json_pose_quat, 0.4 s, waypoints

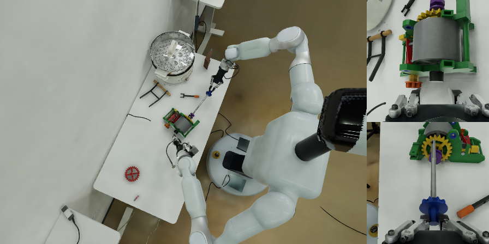R 410 -329 76, 16 75 -64, 96 -26 -6, 16. L 508 54 96, 44 -51 -74, -74 27 -62, 45. Camera 390 213 1336, 9 -21 -97, -93 -37 0
{"right": {"position": [0.410, -0.329, 0.076], "rotation": [0.280, -0.725, -0.542, -0.320], "gripper": 0.016}, "left": {"position": [0.508, 0.054, 0.096], "rotation": [0.059, -0.491, 0.794, -0.355], "gripper": 0.045}}

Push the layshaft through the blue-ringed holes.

{"right": {"position": [0.433, -0.324, 0.081], "rotation": [0.339, -0.763, -0.486, -0.258], "gripper": 0.000}, "left": {"position": [0.500, 0.039, 0.084], "rotation": [0.105, -0.481, 0.792, -0.361]}}
